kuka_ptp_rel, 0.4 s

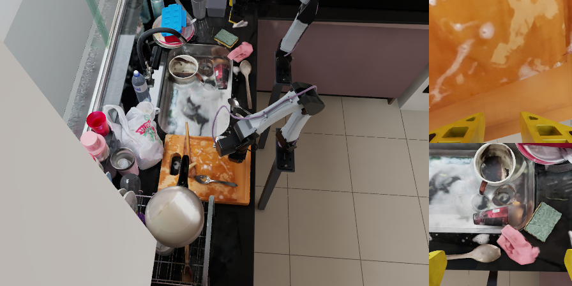R joints -12 78 98 -84 -6 -12, 276 -269 310, 46 1 -89, 4 -100 1, 94. L joints 26 81 54 -61 9 38, 220 310 88, 11 -12 -99, -20 -97 10, 27. Camera 265 912 1379, 3 -45 -89, -100 -7 0

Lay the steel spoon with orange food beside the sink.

R: GRIP(94.4)
L: PTP_REL {A1 8.46, A2 11.27, A3 9.87, A4 2.23, A5 1.11, A6 1.41}
L: GRIP(28.1)
